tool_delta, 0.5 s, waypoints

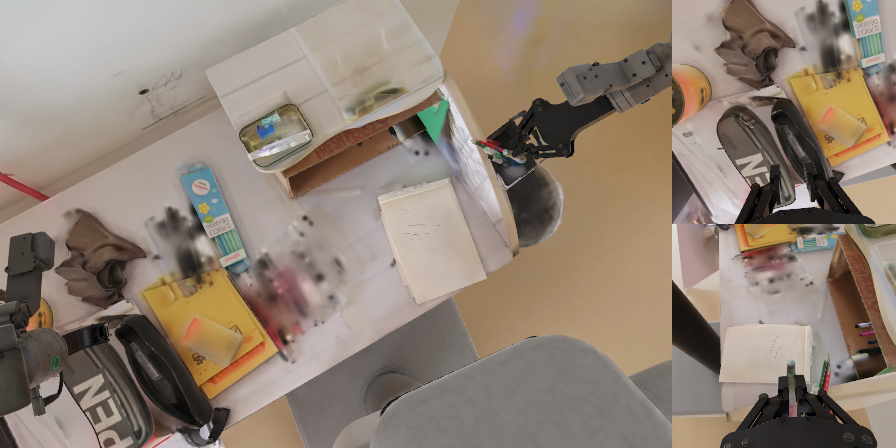R 259 837 271, -73 59 -34, -40 3 92, 7. L -330 826 12, -3 99 17, 98 0 21, 23. Camera 1058, 0 98 19, 100 0 0

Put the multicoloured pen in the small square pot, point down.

R452506518498504506493 L500499500500500500501
